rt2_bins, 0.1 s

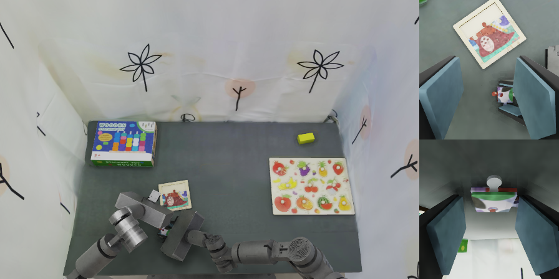R 344 151 21, 32 59 -74, -89 46 -1, 41. L 395 168 130, 38 -19 -90, -45 -90 0, 40. Camera 19 -17 1295, 47 1 -88, -1 -100 -2

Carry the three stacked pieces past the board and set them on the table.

0 128 127 127 128 129 127 128 128 128 128 128 128 128 132
